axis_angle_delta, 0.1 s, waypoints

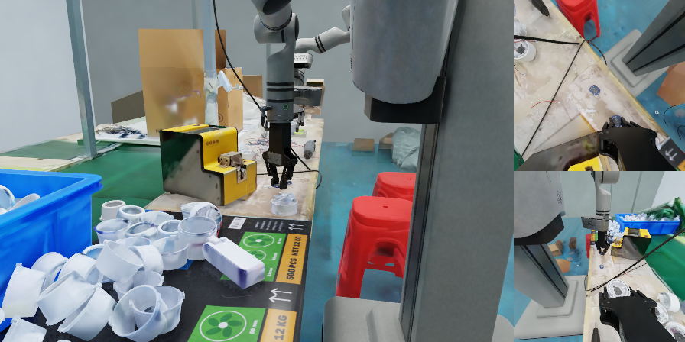R 229 -224 118, 1 77 -63, 100 -1 0, 50. L 212 57 32, -1 -1 -100, -78 62 0, 21. Camera 105 845 274, 19 -95 -26, -98 -20 0

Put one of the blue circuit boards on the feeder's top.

right position: -0.1 0.0 -0.1; gripper: 3.9
left position: 0.1 0.2 3.0; rotation: 0.60 -0.66 0.45 0.6; gripper: 1.3
